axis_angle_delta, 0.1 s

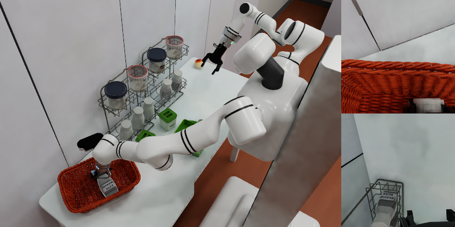R 378 -322 179, 25 50 -83, -96 1 -28, 61. L 465 393 30, 35 -4 -94, -34 -94 -8, 41. Camera -144 757 1102, 39 -56 -73, -82 -58 1

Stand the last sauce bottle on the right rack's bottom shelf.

right position: 0.0 0.0 0.0; rotation: -0.67 -0.11 0.73 0.1; gripper: 6.2
left position: -0.4 -0.1 1.0; rotation: -0.63 0.49 0.60 0.2; gripper: 4.0
